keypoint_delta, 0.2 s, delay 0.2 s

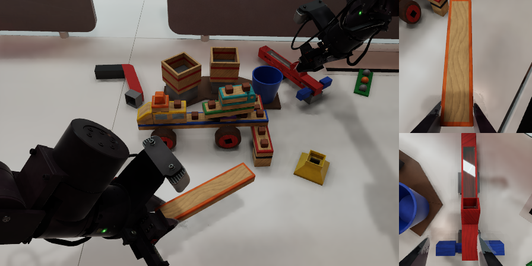R 250 439 610, -29 87 41, 83 1 56, 50. L -39 426 235, 57 73 37, 55 -1 -83, 31. Camera 533, 2 74 68, 100 -2 0

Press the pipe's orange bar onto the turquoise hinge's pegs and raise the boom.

R508512510494498501501498507 L502496501485497532520496480
